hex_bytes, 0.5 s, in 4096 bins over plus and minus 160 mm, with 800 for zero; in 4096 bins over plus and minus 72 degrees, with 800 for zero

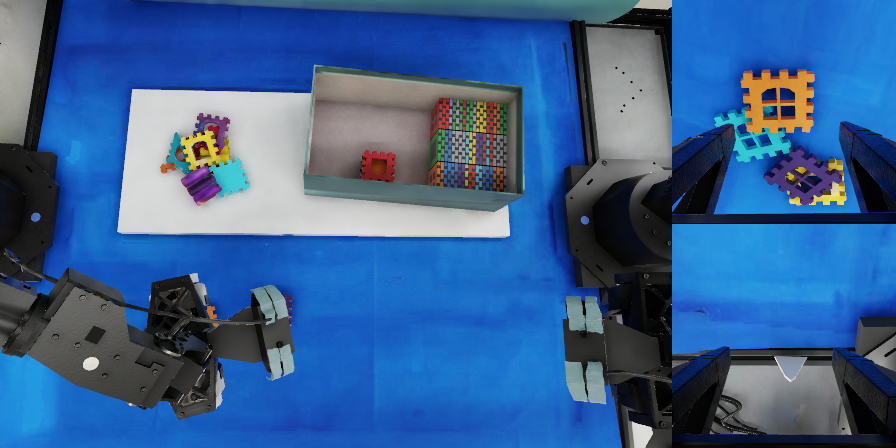R 354 530 -35, 2 100 0, 2 0 100, 58. L -144 602 -26, -5 99 11, 22 12 -97, 58. Camera 655, 6 98 20, 100 -6 0

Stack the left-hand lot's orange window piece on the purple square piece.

8008008008008008000EB7F47F98238008008000D2
